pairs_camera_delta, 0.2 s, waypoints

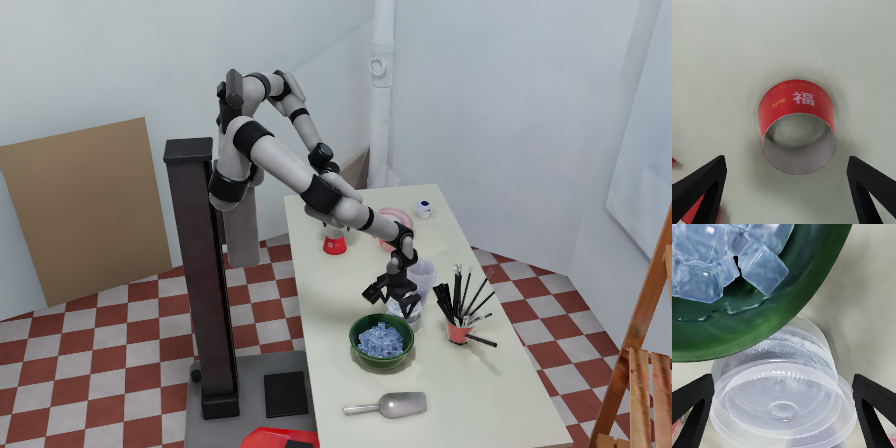R 171 235 1811, 4 85 53, -60 -40 69, 87. L 3 5 2095, -1 86 51, -95 -17 26, 77. Camera 1285, 0 -83 -56

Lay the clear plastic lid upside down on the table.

R: position x=-5 y=-10 z=-9 rotation rx=+0.3 ry=+0.6 rz=+1.2 grip=-4 | L: position x=+5 y=+5 z=-9 rotation rx=-5.7 ry=-1.5 rz=-0.2 grip=-6
